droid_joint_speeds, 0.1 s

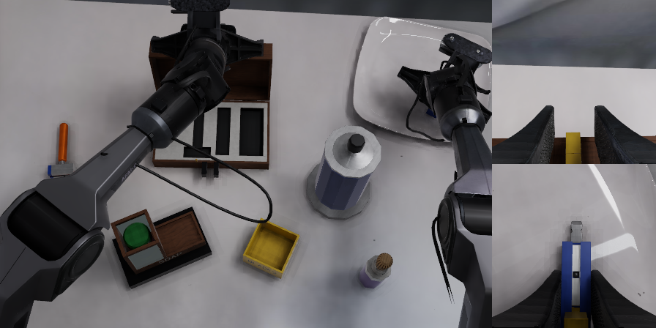R joints 0 139 -106 -20 38 41, 568 -341 22, 44 -23 -87, -47 -88 -1, 20. L joints -31 131 -114 41 41 -57, 566 64 174, 78 4 -62, 5 -100 0, 30. Camera 8 -37 985, 38 3 -92, 8 -100 0

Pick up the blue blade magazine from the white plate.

[0.00, 0.00, 0.00, 0.00, 0.00, 0.00, 1.00, -0.01, -0.02, -0.02, -0.02, 0.04, 0.03, 0.68]
